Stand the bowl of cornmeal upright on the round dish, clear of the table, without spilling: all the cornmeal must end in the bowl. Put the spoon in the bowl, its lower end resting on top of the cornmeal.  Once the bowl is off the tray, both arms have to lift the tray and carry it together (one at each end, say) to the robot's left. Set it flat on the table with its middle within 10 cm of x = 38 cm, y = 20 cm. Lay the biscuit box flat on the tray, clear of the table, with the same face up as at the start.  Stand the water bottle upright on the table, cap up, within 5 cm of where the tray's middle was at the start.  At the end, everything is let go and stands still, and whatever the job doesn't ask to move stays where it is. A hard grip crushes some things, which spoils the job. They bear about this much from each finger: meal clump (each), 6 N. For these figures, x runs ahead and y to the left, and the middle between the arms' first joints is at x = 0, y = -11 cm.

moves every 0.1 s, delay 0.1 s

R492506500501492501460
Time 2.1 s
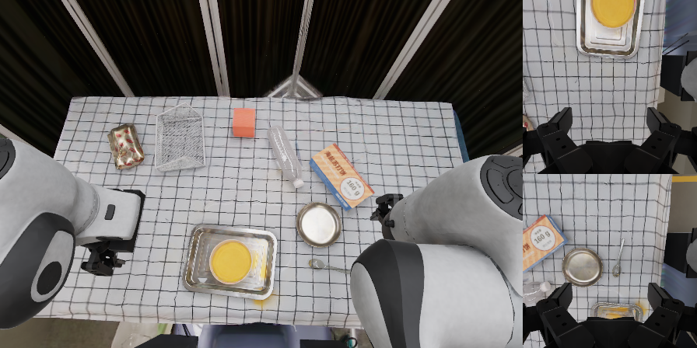C569 R560641269502600500497500400085e553558150 L436644272499600496496496400085e429557157

R484513501501485502460
R475519501502478503460
R469526499502474504460
R466529498501473505474
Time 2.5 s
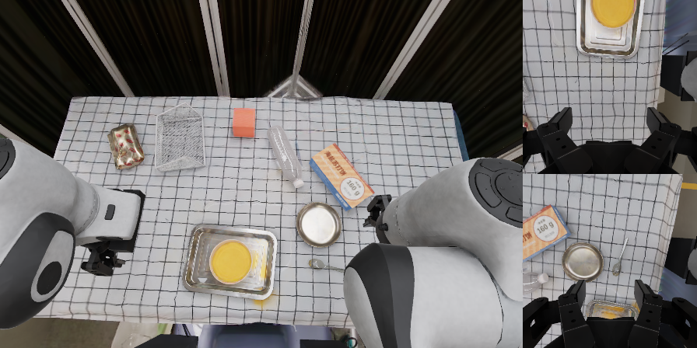C569 R556642270502600502510502401049e555558150 L436644272499600496496496400085e429557157

R466530498501472506487
R466530499501472507500
R466530500500472507500
R466531500500472507500
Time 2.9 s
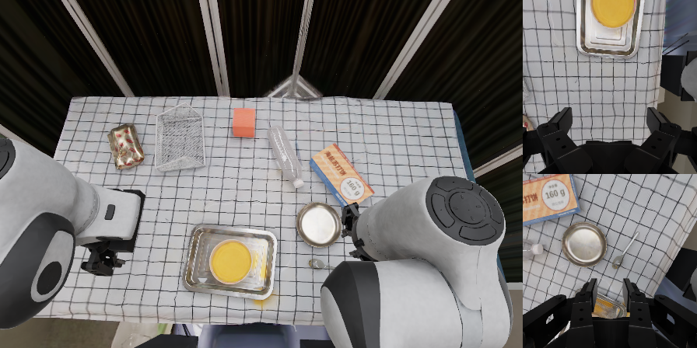C569 R548649270499600505537505407030e559558151 L436644272499600496496496400085e429557157

R465532500500473507500
R465532501499473506500
R466532501499473506500
R466532501499472506500
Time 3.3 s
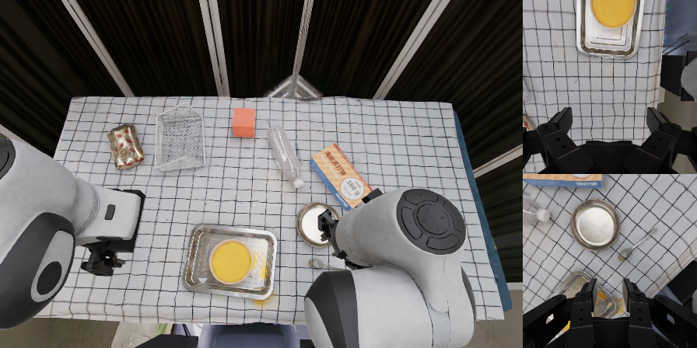C569 R539655270495600506561508421030e563556154 L436644272499600496496496400085e429557157

R466532501499472506500
R466533501499472506500
R466533500499473506500
R466533500499473506500
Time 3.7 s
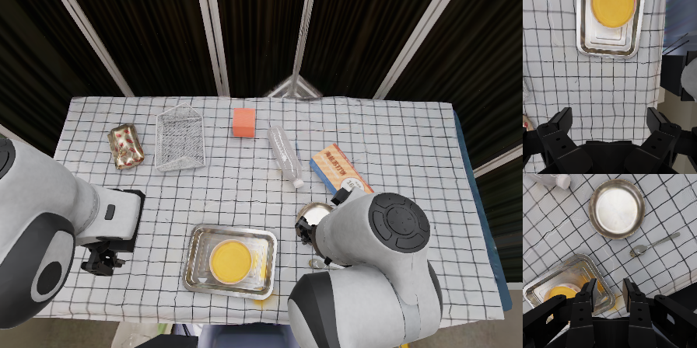C569 R530662270490599505580512442030e566554161 L436644272499600496496496400085e429557157

R467533500499473505500
R467532500499473505500
R468533500499473505500
R468533501499473505500
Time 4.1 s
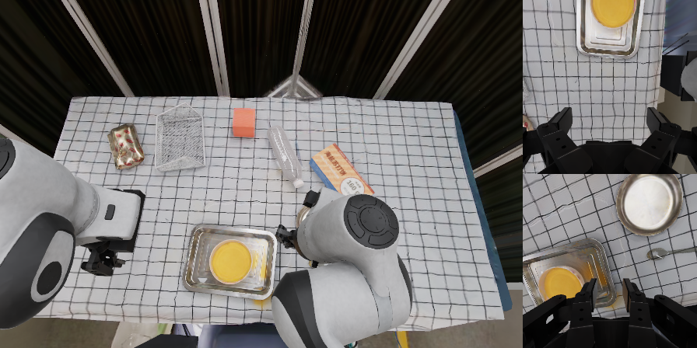C569 R522668270485599503593516466030e567552170 L436644272499600496496496400085e429557157

R468532502499473504500
R468532503500473504500
R468531504500473503500
R469530505500474503500
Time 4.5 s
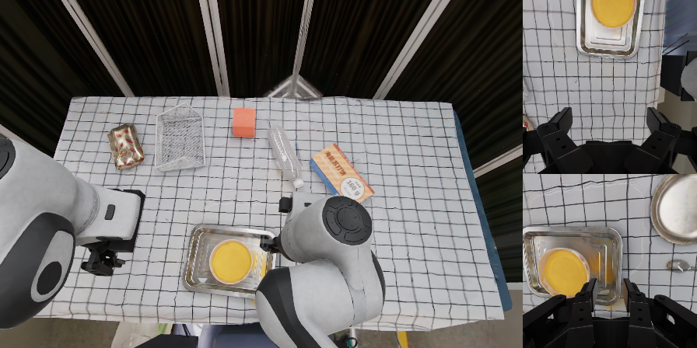C569 R513675269480598500598520493030e565550180 L436644272499600496496496400085e429557157

R473528506500477502500
R477525507499481502500
R484520507499487501500
R487517506499490501500
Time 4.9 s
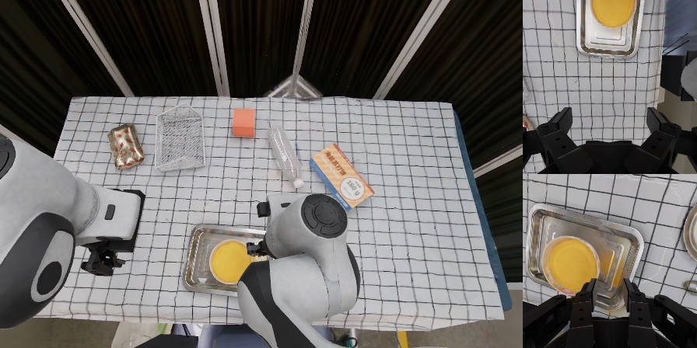C569 R506681270478598496596522516030e561549188 L436644272499600496496496400085e429557157

R488515505500491501500
R488515504500491502500
R488515504500492502500
R489515504499492501500
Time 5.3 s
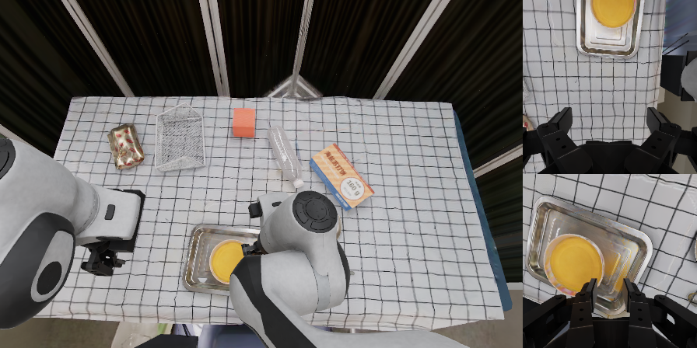C569 R503683270478597495594523525030e558549192 L436644272499600496496496400085e429557157

R490515505499492501500
R490515505499493501500
R492513504499495500500
R495512504
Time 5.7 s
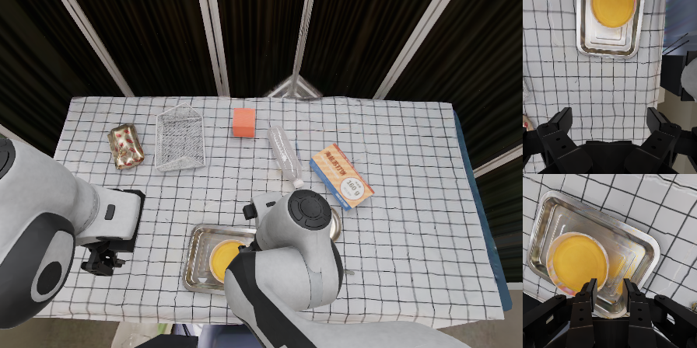C569 R501685270477597493592524532030e556549194 L436644272499600496496496400085e429557157

R496510504
R497509503
R497509503
R497509503
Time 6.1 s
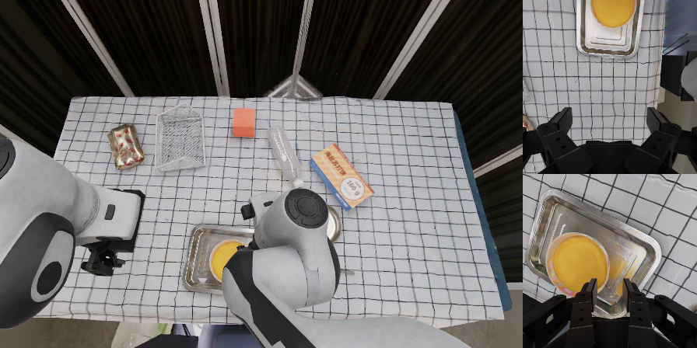C569 R500685270477597493591524533030e554550196 L436644272499600496496496400085e429557157

R497508503
R498507503
R499504502
hold
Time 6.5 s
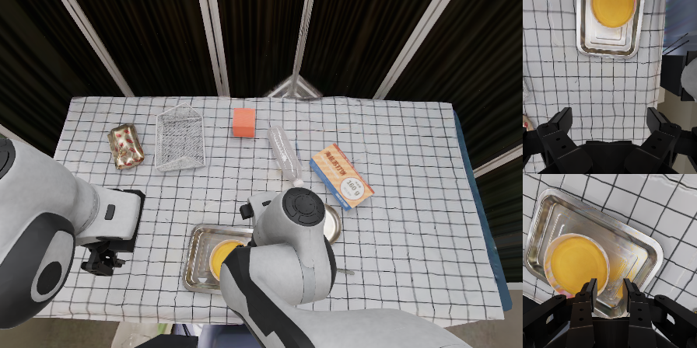C569 R500688271478597492591524533030e553550198 L436644272499600496496496400085e429557157

hold
R500497499
R500497499
R500497499
R500497498
R500497498
R500497498
R500497498
R500497498
R497505497
R494513497
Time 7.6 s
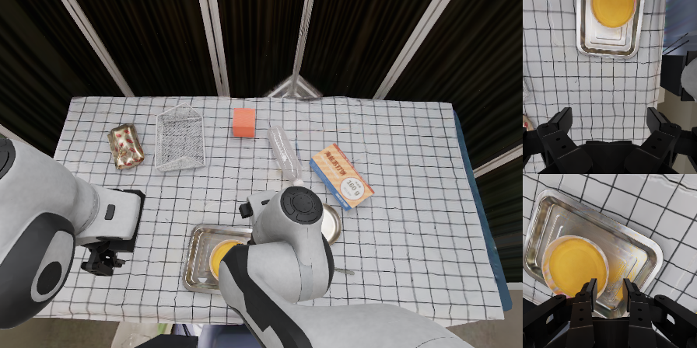C569 R500688271478597492591524533030e552550199 L436644272499600496496496400085e429557157

R494514497
R495520497
R497524497
R498526498
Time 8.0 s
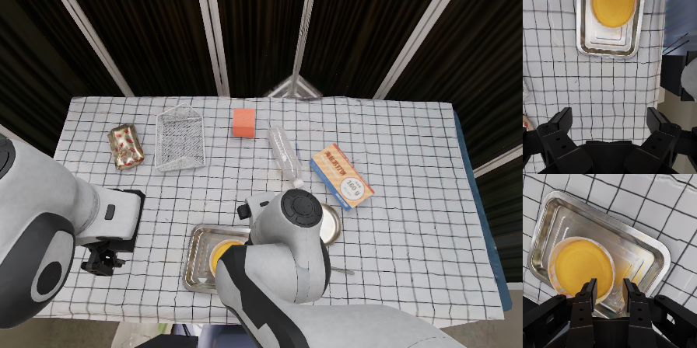C569 R497689271475597492591526533030e551550199 L436644272499600496496496400085e429557157

R499523498
R499521499
R499519499
R498519500
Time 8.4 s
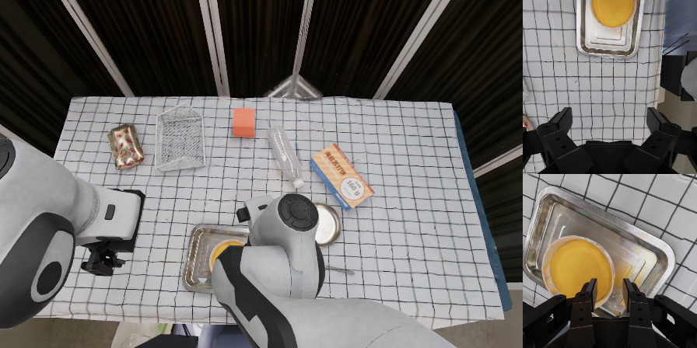C569 R497693270476597492591526533030e547551202 L436644272499600496496496400085e429557157

R498519500
R497520500
R498517501
R498515501
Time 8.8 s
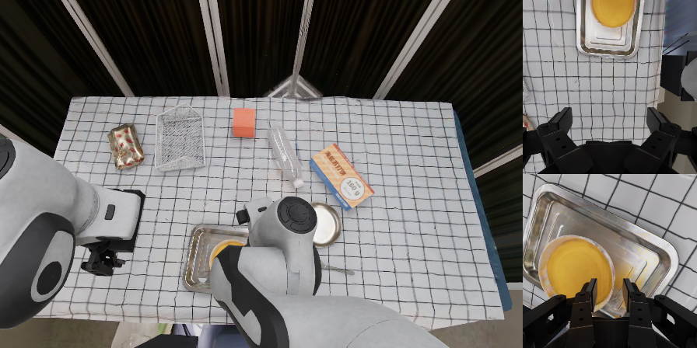C569 R496695270475597492591526533030e546551203 L436644272499600496496496400085e429557157

R498512502
R498510503
R498510503
R498509503
R498509503
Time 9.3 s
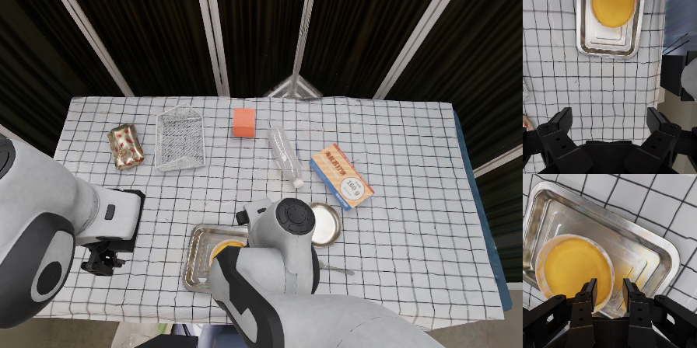C569 R496697269476597492591525533030e544552204 L436644272499600496496496400085e429557157

R499507502
R500505502
R500502501
R501499501
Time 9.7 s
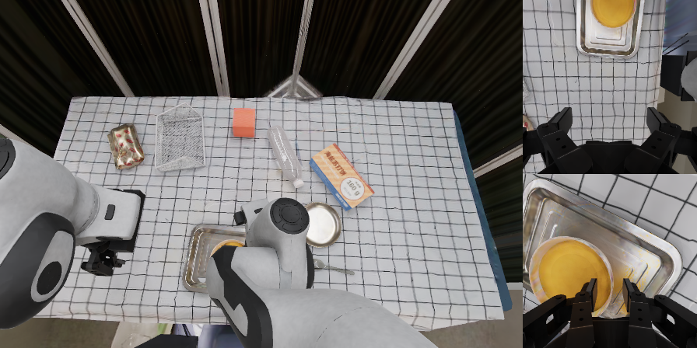C569 R496699270478597492591524533030e542553206 L436644272499600496496496400085e429557157

R501497500
R501497500
R501497499
R501497499
R501497499
R501497499
R501497499
R501497499
R500497499
R500497498
R500497498
R500497498
R500498498500500501470
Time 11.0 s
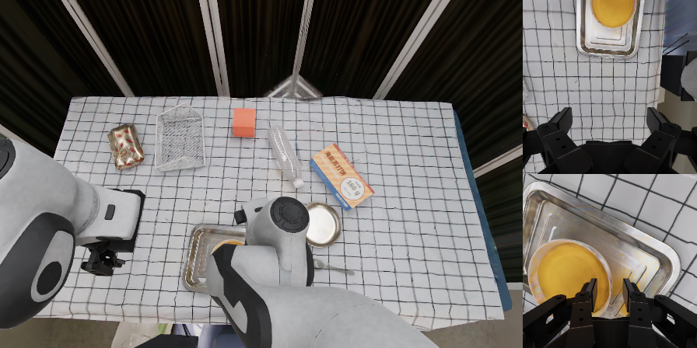C569 R496699271478597492591524533030e542553206 L436644272499600496496496400085e429557157

R501499497500500501470
R501500497500500500470
R502501497500500500485
R501501498
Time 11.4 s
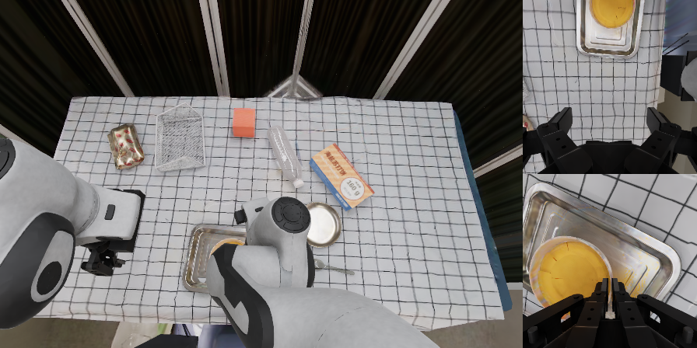C569 R496698271477597492591524534004e542553206 L436644272499600496496496400085e429557157

R501501498
R501501498
hold
hold
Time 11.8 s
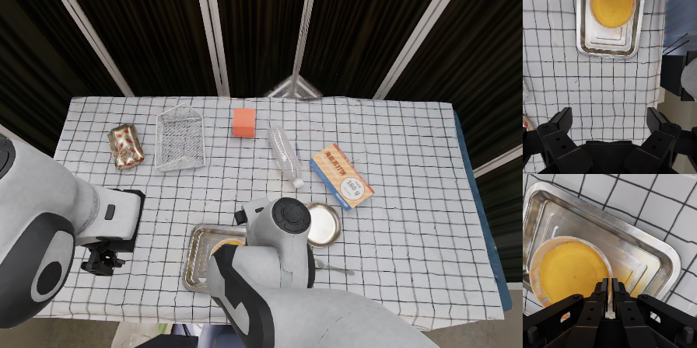C569 R496699270477597492591524533005e542553206 L436644272499600496496496400085e429557157

hold
hold
R505487502
R509474504
R521468510
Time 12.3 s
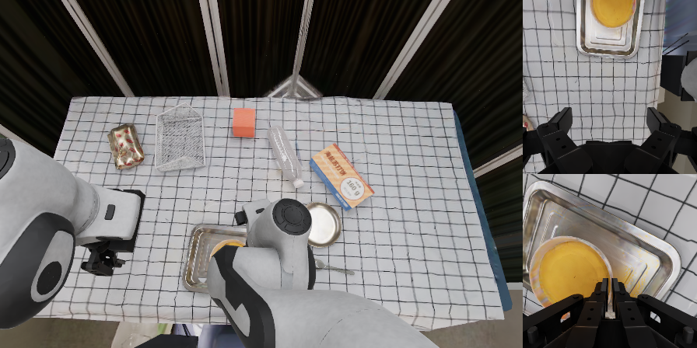C569 R496698270477597493591524534005e543552205 L436644272499600496496496400085e429557157

R532465516
R537467519
R543476521
R545484521
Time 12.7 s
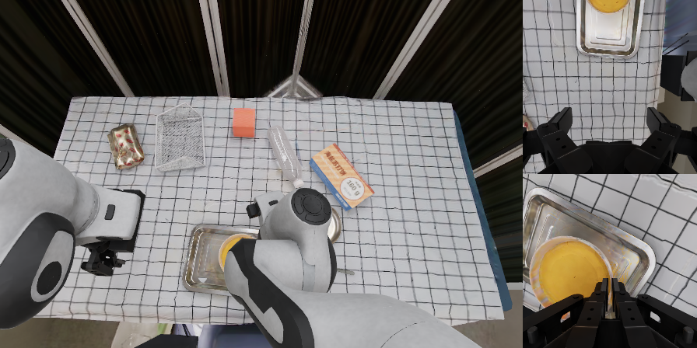C569 R505691273476597493591525534005e550551201 L436644272499600496496496400085e429557157

R545490521
R546494522
R546494523
R546494525
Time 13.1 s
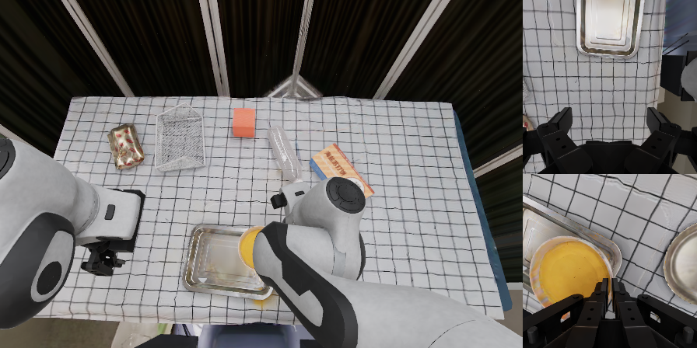C569 R518690278476597493591525532005e555550200 L436644272499600496496496400085e429557157

R546493527
R547493530
R547493531499499498496
R549495532499499497496
